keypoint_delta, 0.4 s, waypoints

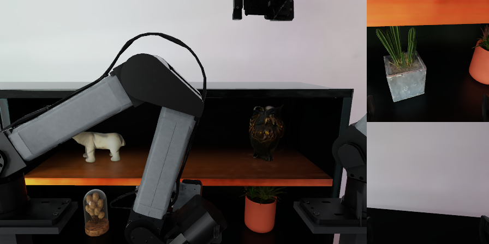R 180 -117 725, -12 22 97, 99 1 12, 98. L 23 355 569, 22 19 96, 98 -5 -21, 98. Camera 494, 0 22 98, 100 0 0

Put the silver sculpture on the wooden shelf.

R500500500505500500496500499 L470345468525529469529494508
